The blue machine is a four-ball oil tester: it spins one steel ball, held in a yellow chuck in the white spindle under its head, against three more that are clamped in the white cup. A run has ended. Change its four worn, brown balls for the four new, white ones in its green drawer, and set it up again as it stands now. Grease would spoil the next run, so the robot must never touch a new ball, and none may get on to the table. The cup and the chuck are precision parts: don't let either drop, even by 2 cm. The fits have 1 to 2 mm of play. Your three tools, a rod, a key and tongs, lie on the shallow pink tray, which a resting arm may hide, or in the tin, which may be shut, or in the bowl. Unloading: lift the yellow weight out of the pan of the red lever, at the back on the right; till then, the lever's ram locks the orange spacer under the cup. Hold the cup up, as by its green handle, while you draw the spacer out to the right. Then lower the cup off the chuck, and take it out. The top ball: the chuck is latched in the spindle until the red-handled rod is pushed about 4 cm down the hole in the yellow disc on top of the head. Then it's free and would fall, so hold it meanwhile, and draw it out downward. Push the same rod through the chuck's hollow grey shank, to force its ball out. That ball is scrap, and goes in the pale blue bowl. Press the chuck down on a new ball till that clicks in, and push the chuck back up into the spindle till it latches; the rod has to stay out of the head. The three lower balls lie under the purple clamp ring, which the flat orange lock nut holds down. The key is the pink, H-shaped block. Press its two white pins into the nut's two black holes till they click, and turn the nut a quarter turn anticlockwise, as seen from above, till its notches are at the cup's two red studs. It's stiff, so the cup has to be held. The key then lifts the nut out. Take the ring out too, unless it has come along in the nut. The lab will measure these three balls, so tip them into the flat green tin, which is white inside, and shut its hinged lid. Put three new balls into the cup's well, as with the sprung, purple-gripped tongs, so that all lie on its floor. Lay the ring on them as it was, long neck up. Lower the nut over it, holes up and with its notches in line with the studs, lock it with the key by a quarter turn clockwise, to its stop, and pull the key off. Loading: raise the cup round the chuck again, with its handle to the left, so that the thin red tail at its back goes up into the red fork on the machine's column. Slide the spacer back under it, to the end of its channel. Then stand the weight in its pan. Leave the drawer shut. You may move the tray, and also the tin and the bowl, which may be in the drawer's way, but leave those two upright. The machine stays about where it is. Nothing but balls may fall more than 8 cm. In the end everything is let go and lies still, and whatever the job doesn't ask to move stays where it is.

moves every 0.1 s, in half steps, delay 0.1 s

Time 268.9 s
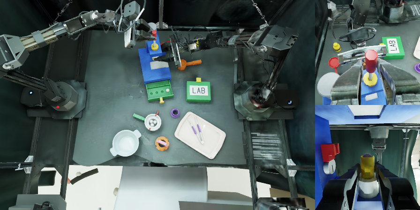C574 R497709368403518483517498401024 L501671367590544501500502400015

L502526499
L500526500
L502518499
L502518499
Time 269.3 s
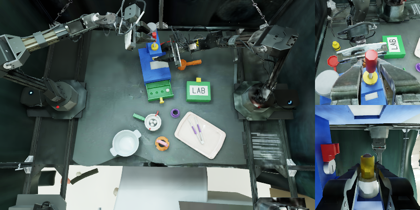C574 R497709368403518483517498401024 L501673367590544501500502400015

L503522497
L502526501
L502526499
L502520501
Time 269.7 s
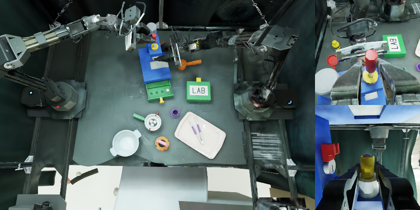C574 R497709368403518483517498401024 L501675367590544501500502400015

L500514500
L501508498
L502508501
L501508498
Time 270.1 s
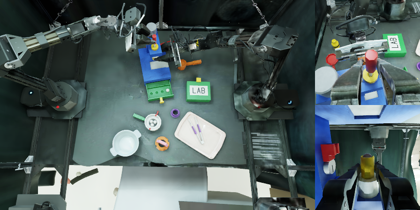C574 R497709368403518483517498401024 L501677367590544501501501400015

L502508501
L502506501
hold
hold
hold
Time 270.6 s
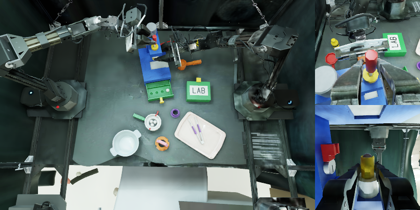C574 R497709368403518483517498401024 L501678368590544501500501400015

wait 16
R500504500
R500508500
R500508500
R502512501
R501512498
R502512499
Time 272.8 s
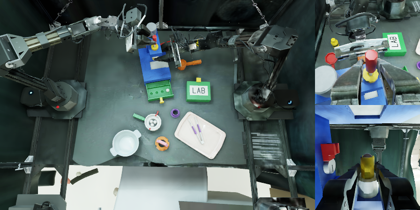C574 R497709368403517483517499401024 L501678368590545501500501400015

R502512499
R502512499
R502512499
R502514499
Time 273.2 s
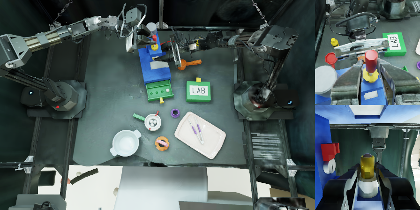C574 R498709368403517484517499401024 L501678368590545501500501400015

R502512499
R504514499
R504512499
R505514497
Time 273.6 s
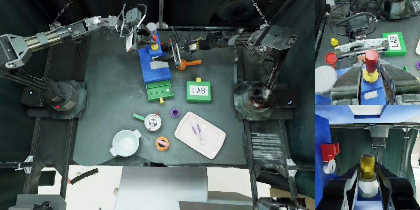C574 R498709368403516484516499401024 L501678368590545501500501400015

R502512499
R502512499
R503512497
R502512499
R503510497
R502510499
R502510499
R502510499
R502510501
R501506498
R502506501
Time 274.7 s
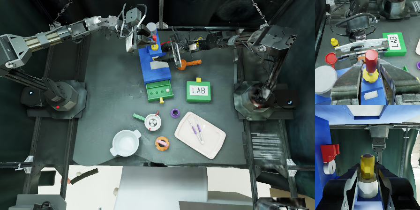C574 R498710367403516483517498401024 L501678368590545501500501400015

hold
hold
hold
hold
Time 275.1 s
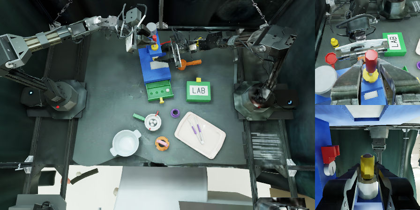C574 R498710367403517483517498401024 L501678368590545501500501400015

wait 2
R498508499500500500490 L499480502
R498516501 L498460499
R498516499 L498466499
R498506501 L499462498
R495502503 L496460499
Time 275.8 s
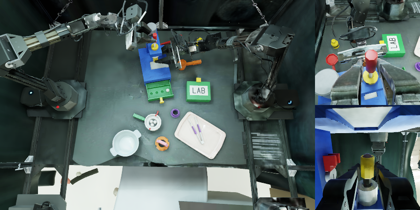C574 R498715367403519483517498401023 L501674368589545500500500400015

R493502502 L496456499
R494494505 L496468499
R493492504 L496472499
R493490504 L496472499
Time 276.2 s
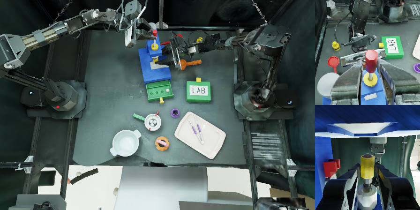C574 R498717367403519483517498402023 L501669368589546500500500400015

R493490504 L496472499
R493492504 L498470499
R493490504 L498472501
R493490504 L496474499
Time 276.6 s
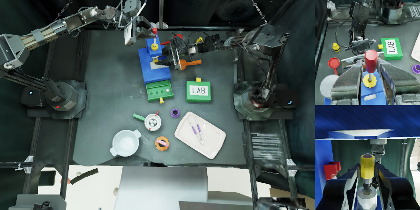C574 R498719367403519483517498402023 L501666368589545500500500400015

R493488504 L496478499
R493486504 L496484499
R493486502 L498488499
R493484504 L498488499
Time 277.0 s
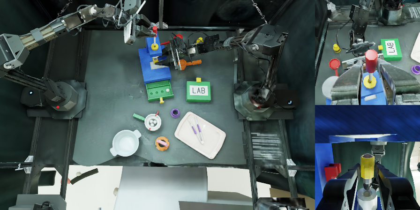C574 R498719367403519483517498401023 L501665368589545500500500400015

R493482504 L498488501
R493482504 L496492501
R493484502 L496494501
R494488500 L498496499
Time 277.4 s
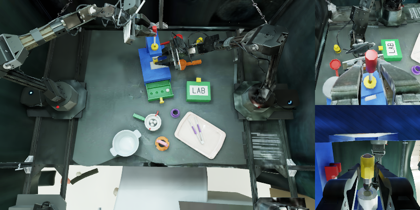C574 R498719367403519483517498401023 L501664367589545500500501400015

R495488503
R496490501
R496492501
R498492499
R498494501
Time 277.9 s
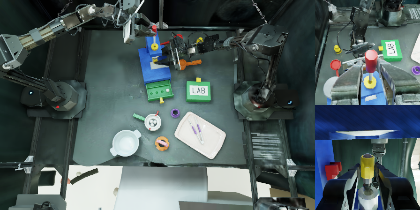C574 R498718368403518483516498401023 L501663367590545501500501400015

R498494501
R500494500
hold
hold
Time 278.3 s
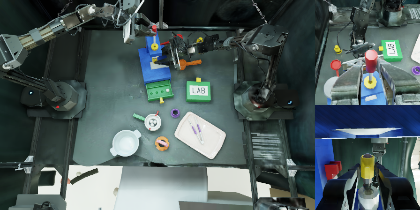C574 R498718368403518483517498401023 L501663368590545501500501400015

hold
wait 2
R530504505
R558504507
R577508508499500496490
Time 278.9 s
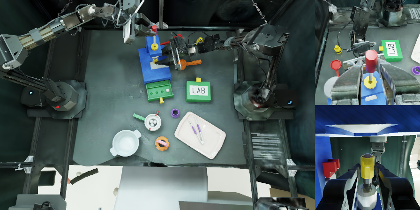C574 R501717366403517482518499402023 L501663368590545501500501400015

R579510507498498493490
R552514472496492486490 L496494486
R527518439493486481490 L491486474
R512518420494482477490 L489480461500498500490
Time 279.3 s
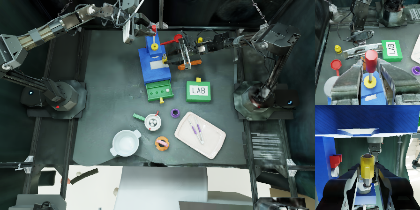C574 R510717364405521478521496402023 L500662366590544501501501400015

R506518437497486482490 L493490469
R508522438498486480490 L486504456
R511524434497488476490 L480516442501496502490
R512526418495484474490 L475518424
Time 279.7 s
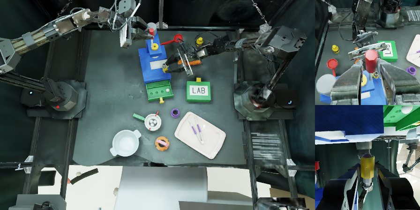C574 R510718352410531469530492405023 L497660359590544504504500400015

R512522441498488480490 L486514443
R515526444500490479490 L485516452502498501490
R519532437502490473490 L483520453
R520532427505486470490 L482518442502498501490
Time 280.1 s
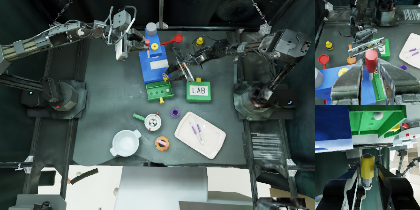C574 R512720341417541462536487407023 L493662349590544506506499400015

R523536423510486467490 L484518441504498501490
R524540426512488466490 L485518445
R522536442513492471490 L488518457505500504490
R515540442519496470490 L486516456506500502490
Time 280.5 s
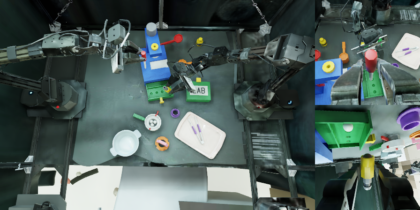C574 R514724327429557459541485410023 L490663339590544507508499400015

R511540443528500469490 L485518452505496504490
R486530443535504479490 L484520441506498502490
R462518451541508489490 L484520437508500502490
R438500463534510504490 L483522445510500503490
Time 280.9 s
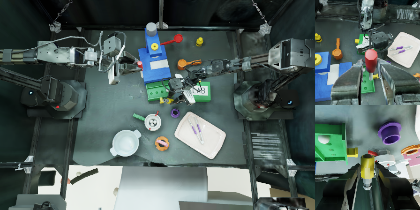C574 R514730316439574471536493407023 L487665329590543509512497401015

R426492467529510515490 L486520450509500505490
R426492476522512517490 L488518457507498504490
R426490474515510519490 L487520454507498504490
R426488467512506522490 L484520449508498502490
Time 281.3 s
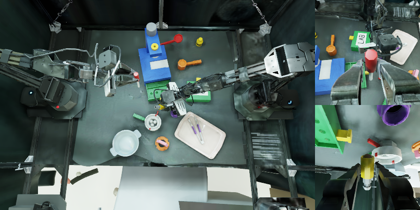C574 R504727311432571484530506405023 L484666321589544511513497401015

R425486465509506526490 L483522445508498502490
R443492474505506518490 L489516459508498502490
R442490470500504521490 L489518455508496502490
R438488463497504522490 L485524445507494504490
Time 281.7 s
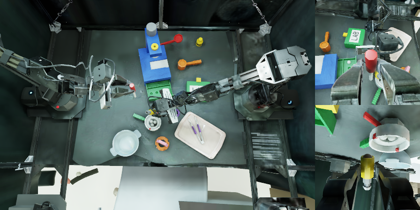C574 R494724304423563488525513404023 L481668312589544512515497401015

R430484454500500527490 L481524430509496505490
R447488461502496521490 L487518446510498503490
R448490457497496522490 L487512446508498500490
R443486454493498525490 L487510440504494499490
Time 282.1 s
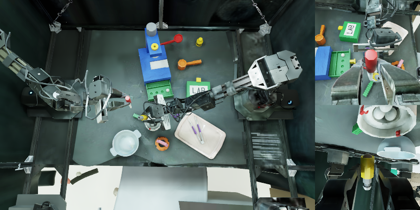C574 R484721296415552488522513403023 L477672302587546516518498402015

R438484442491496529490 L483510424504496499490
R453488455496496522490 L488506442507498498490
R456490451492494520490 L488504444507496498490
R453492446487492521490 L485506437505494497490
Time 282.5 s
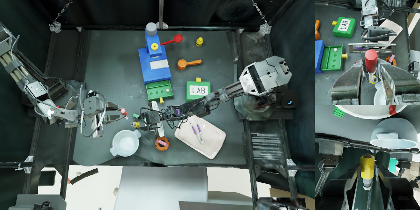C574 R476718288410540483522510403023 L473674291587546518521499402015

R448492436484490525490 L482508421505494497490
R464494452490492520490 L488504442505498497490
R467500450488490519490 L489508445505496497490
R466504446486488519490 L487512440503494497490
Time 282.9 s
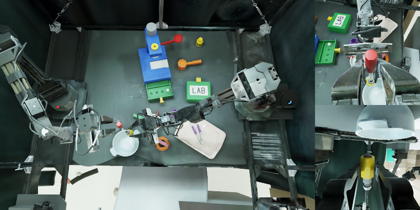C574 R470717279407529476526504403023 L470676280586547520523499403015

R465504443485488521490 L482512434505496497490
R477520460489490516490 L489520455505500497490
R487532475493494508490 L500524479
R491536489496496505490 L506528493
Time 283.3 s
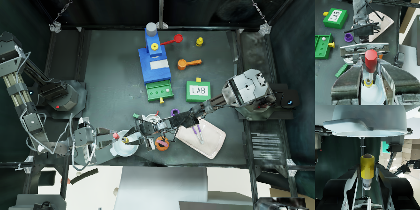C574 R466721272407520470531499405023 L467680271586547521524498403015

R492524491498498506490 L504526499505498497490
R493510494498498506490 L504524501507498498490
R494500498 L504522501507500498490
R494500498 L505522504507500498490
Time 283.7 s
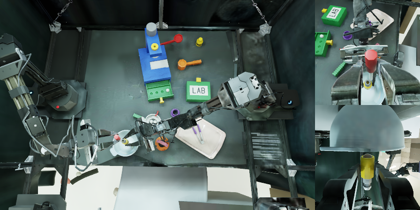C574 R465724271407519469531498405023 L467684271586547522525498403015

R495498496 L505522504507500498490
R495498496 L503522503507500498490
L504522501507500498490
L504518501505500497490
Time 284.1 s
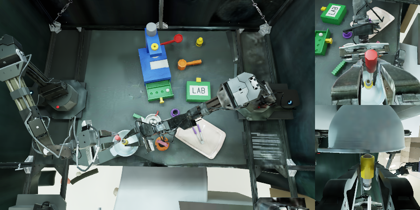C574 R465724271407518469532499405023 L467686271586547522525498403015

L505512504505500497490
L504506501506500495490
L503504503507500498490
L503502503507500498490
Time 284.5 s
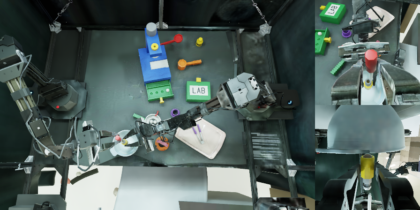C574 R465724271407518469532499405023 L467688271586546521525498403015

L503504503507500498490
L503504503507500498490
L501504502
hold
hold
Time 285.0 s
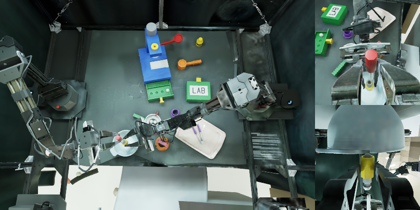C574 R465724271407518469532499405023 L468688271586545523526500403015

hold
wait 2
R502508501499500502490 L500504500
R502514501 L500512500
R502514501499500502490 L498510499
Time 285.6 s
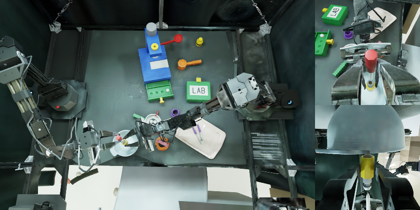C574 R464724271407517468532499405023 L468689272586545523525501403015

R502514501499500504490 L500510500
R504518501499500504490 L500514500501500498490
R503516503 L500512500
R502510501 L499512498
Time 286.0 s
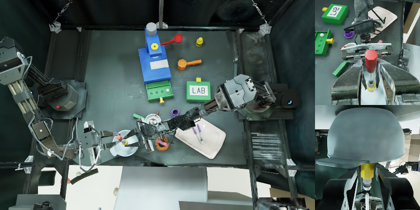C574 R464726271406514468532498405023 L468691272587544523525502403015

R503510503 L499514498
R503508503 L499512498
R503508503 L499508498
R504508501
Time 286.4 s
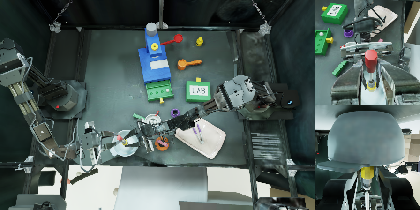C574 R464726271406514468532498405023 L468693272587544523525502403015

R504508501
R504506501
R504508501
R502506501
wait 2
